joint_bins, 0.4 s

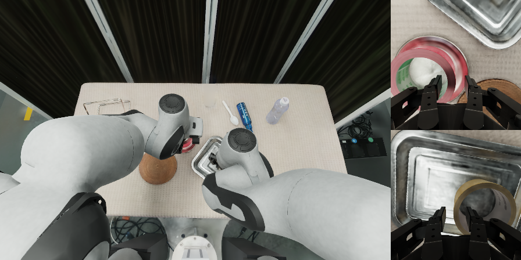R joints 21 4 3 -157 0 160 3, 364 -88 62, 0 1 -100, -42 -91 0, 32. L joints -8 16 -10 -139 7 155 20, 461 89 54, 0 0 -100, -100 -1 0, 36. Camera 187 15 865, 38 2 -92, 5 -100 0

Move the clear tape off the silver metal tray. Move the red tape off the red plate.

128 128 128 128 128 128 128 95 126 128 129 128 127 128 129 107
